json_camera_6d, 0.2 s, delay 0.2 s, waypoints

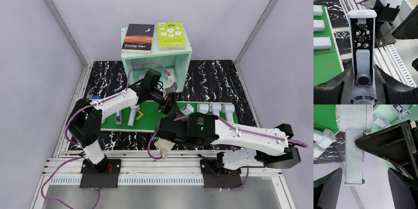R 95 53 638, -12 -10 99, -75 -64 -15, 67. L 99 42 708, 88 47 -9, -39 59 -71, 30. Camera 853, -1 -51 -86
{"right": {"position": [0.095, 0.053, 0.638], "rotation": [-0.652, 0.758, -0.004, -0.749, -0.645, -0.151], "gripper": 0.067}, "left": {"position": [0.099, 0.042, 0.708], "rotation": [0.276, -0.662, -0.696, -0.388, 0.586, -0.711], "gripper": 0.030}}

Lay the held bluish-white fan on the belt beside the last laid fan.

{"right": {"position": [0.103, 0.052, 0.636], "rotation": [-0.646, 0.763, -0.002, -0.755, -0.640, -0.146], "gripper": 0.068}, "left": {"position": [0.099, 0.042, 0.708], "rotation": [0.287, -0.658, -0.696, -0.380, 0.589, -0.713], "gripper": 0.000}}
